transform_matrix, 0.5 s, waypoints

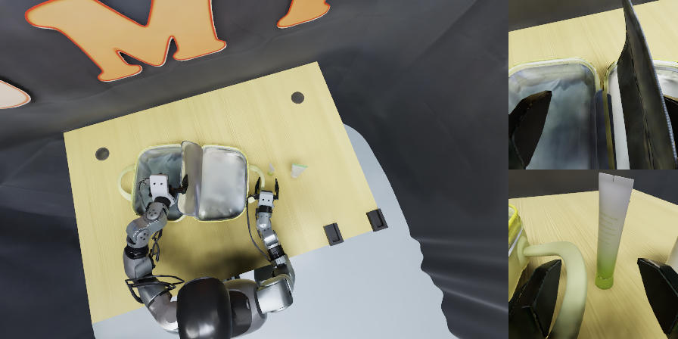R 348 -231 72, 92 -36 -14, -36 -93 0, 60. L 419 85 233, 79 -29 -54, -33 -94 2, 82. Camera 193 -139 1057, 21 -5 -98, -26 -97 0
right matrix: 0.135 -0.361 0.923 0.348 -0.049 -0.932 -0.358 -0.231 0.990 0.003 -0.143 0.072; gripper: 0.060
left matrix: 0.520 -0.330 0.788 0.419 -0.164 -0.944 -0.288 0.085 0.838 0.021 -0.545 0.233; gripper: 0.082

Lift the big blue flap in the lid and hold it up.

right matrix: 0.651 -0.208 0.730 0.358 -0.141 -0.978 -0.153 -0.208 0.746 -0.003 -0.666 0.060; gripper: 0.033
left matrix: 0.525 -0.319 0.789 0.420 -0.164 -0.948 -0.274 0.088 0.835 0.014 -0.549 0.232
